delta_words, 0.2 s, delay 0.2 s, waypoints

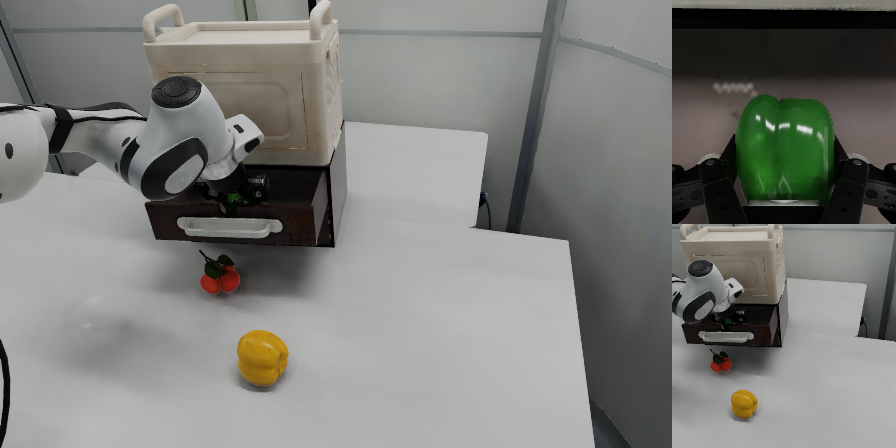R -214 508 834, 6 87 50, 99 0 -13, 66. Camera 662, -3 56 83, 100 5 0

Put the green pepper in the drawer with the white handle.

R left 2 up 1 near 2 tipaway 0 close 34
